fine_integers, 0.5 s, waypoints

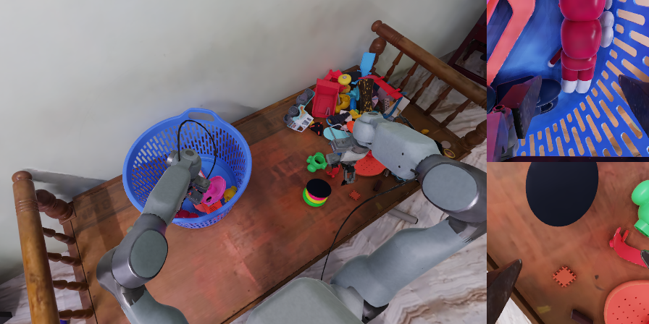R 325 -515 179, 0 0 -100, 91 -42 0, 101. L 569 89 102, 4 28 -96, -64 75 19, 68. Camera 120 57 1081, 43 -26 -86, -52 -86 0
32526,-51456,17871,-26411,-16953,-31,10126,56870,8897,10178,-10058,28056,3797,6756

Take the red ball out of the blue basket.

32530,-51448,17866,-26416,-16942,-25,10110,57264,11164,3546,-10149,27951,4838,6689
